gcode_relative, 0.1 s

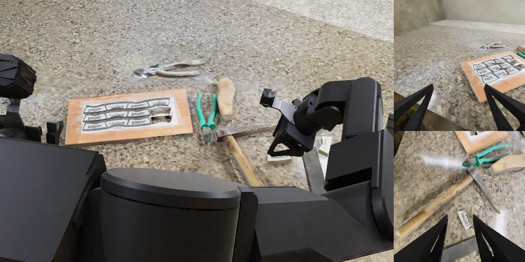R 476 -304 67, 7 52 -85, 99 -14 0, 49. L 442 213 68, 93 -2 -36, -2 -100 2, 99. Camera -195 -264 803, 67 13 -73, 19 -98 0

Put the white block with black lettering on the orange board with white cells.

T1 G91 G1 X2.3 Y-4.4 Z-2.0 A-2.6 B0.1 C4.0 S49.5
